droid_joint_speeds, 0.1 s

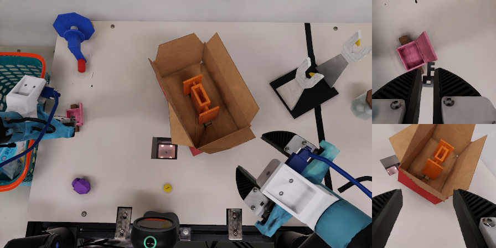R joints 39 38 -46 -4 54 -19, 182 -151 240, 61 44 -66, 76 -57 32, 61. L joints 8 76 -46 -20 48 33, 285 270 89, 34 -21 -92, -25 -96 13, 13. Camera 110 -32 700, 27 1 -96, 1 -100 -1

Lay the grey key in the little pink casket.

[0.00, 0.00, 0.00, 0.00, 0.00, 0.00, 0.36, 0.05, 0.16, -0.11, 0.06, -0.04, -0.21, 1.00]
